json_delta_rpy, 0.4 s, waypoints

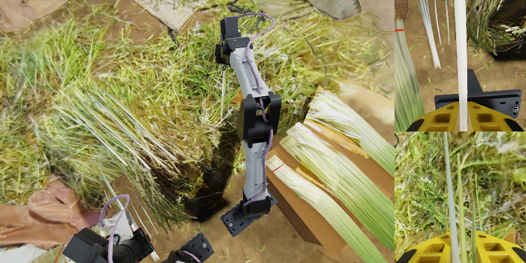R 529 -422 312, 45 -35 -82, -66 -75 -4, 13. L 130 196 337, 7 -9 -99, 0 -100 9, 6. Camera 112 10 998, 29 -20 -94, -57 -82 0

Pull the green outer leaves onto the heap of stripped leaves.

{"right": {"position": {"x": 2.6, "y": -43.2, "z": -40.0}, "rotation": {"roll": -2.6, "pitch": 0.1, "yaw": 4.2}, "grip": 0.10}, "left": {"position": {"x": -20.0, "y": 47.9, "z": -103.2}, "rotation": {"roll": 5.0, "pitch": -1.0, "yaw": 8.2}, "grip": 0.02}}
